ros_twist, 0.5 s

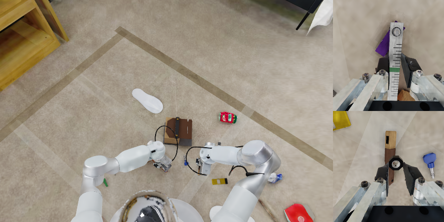R 373 -279 82, 0 1 -100, 17 99 1, 21. L 385 -28 31, -8 -9 -99, -75 66 0, 18. Camera 80 -30 1531, 43 -2 -90, -1 -100 2

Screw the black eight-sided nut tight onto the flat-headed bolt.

right_twist: {linear: {x: 0.000, y: 0.000, z: 0.000}, angular: {x: 0.00, y: 0.00, z: 0.00}}
right_gripper: {position: 0.000}
left_twist: {linear: {x: 0.000, y: 0.001, z: 0.000}, angular: {x: 0.00, y: 0.00, z: 0.00}}
left_gripper: {position: 0.058}
